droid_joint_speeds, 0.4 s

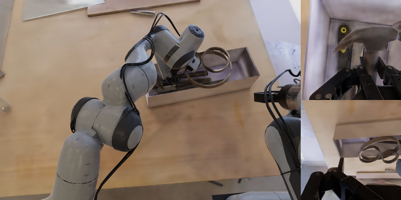R joints -4 -64 -6 -160 -4 127 -8, 351 -357 405, 51 -2 -86, 0 100 -2, 88. L joints -22 49 -19 -71 29 105 28, 614 -45 105, 0 30 -95, 97 23 7, 24. Camera 13 60 1132, 43 -2 -90, -7 -100 -1

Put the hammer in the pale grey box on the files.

[0.00, 0.00, 0.00, 0.00, 0.00, 0.00, 0.00, 0.00, 0.26, -0.10, -0.09, -0.53, -0.05, 0.73, 0.02, 1.00]
